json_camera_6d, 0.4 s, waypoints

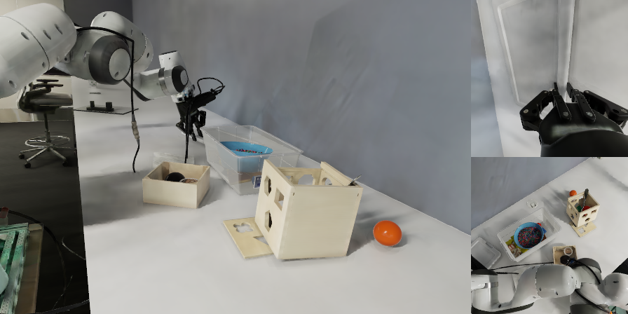R -156 -84 1317, 23 83 51, -73 49 -47, 28. Camera 356, 5 -95 -31
{"arm": {"position": [-0.156, -0.084, 1.317], "rotation": [0.645, 0.267, -0.716, -0.730, 0.493, -0.474], "gripper": 0.028}}

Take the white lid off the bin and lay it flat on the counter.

{"arm": {"position": [-0.151, -0.087, 1.324], "rotation": [0.667, 0.262, -0.698, -0.709, 0.510, -0.487], "gripper": 0.000}}
